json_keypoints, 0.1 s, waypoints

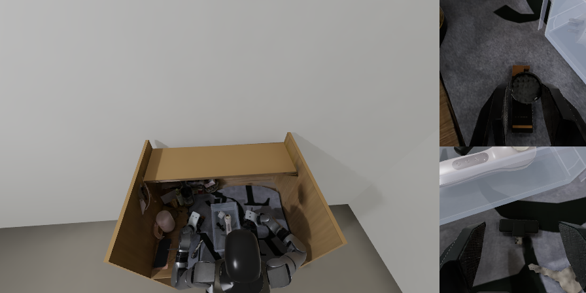R 292 -65 47, 22 70 -68, 97 -25 5, 64. L 295 207 59, 68 -33 -65, -42 -91 2, 27. Camera -93 65 1111, 69 2 -72, 1 -100 -2
{"right": {"points": [266.3, -148.7, 128.8, 251.6, -54.6, 44.6, 333.2, -75.5, 49.2]}, "left": {"points": [212.9, 246.1, 137.0, 285.1, 185.5, 59.1, 304.6, 227.8, 58.3]}}

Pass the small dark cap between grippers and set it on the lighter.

{"right": {"points": [265.7, -148.7, 128.9, 251.5, -54.5, 44.5, 333.4, -75.9, 49.4]}, "left": {"points": [212.5, 247.0, 119.9, 290.1, 197.7, 42.3, 298.6, 215.8, 41.8]}}
